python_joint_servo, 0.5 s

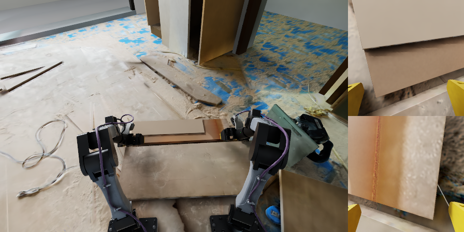R joints -23 116 77 -38 -30 -23, 413 -293 30, 37 38 -85, 13 -92 -36, 93. L joints 16 115 71 -30 28 17, 414 251 32, 37 -38 -85, -15 -92 35, 93. Camera -111 19 812, 67 0 -74, -4 -100 -3
right.servo_j([-0.399, 2.028, 1.347, -0.664, -0.516, -0.397])
right.gripper.move(0.093)
left.servo_j([0.281, 2.003, 1.238, -0.527, 0.487, 0.297])
left.gripper.move(0.093)

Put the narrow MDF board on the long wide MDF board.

right.servo_j([-0.399, 2.025, 1.342, -0.660, -0.516, -0.402])
left.servo_j([0.278, 2.011, 1.240, -0.529, 0.484, 0.298])
